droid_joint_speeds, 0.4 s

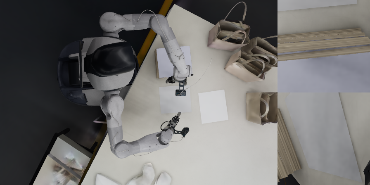R joints -34 -6 11 -92 47 6 39, 455 -356 81, 50 54 -68, -28 -64 -72, 110. L joints -6 -88 8 -69 -6 -26 -66, 428 -107 192, -1 -26 -96, -100 1 1, 126. Camera 109 -174 2016, 3 0 -100, 100 -1 3

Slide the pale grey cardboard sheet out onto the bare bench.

[0.02, 0.02, 0.02, -0.02, 0.00, 0.03, 0.03, 0.00, -0.04, 0.00, 0.06, 0.00, -0.04, -0.01, 0.04, 0.00]
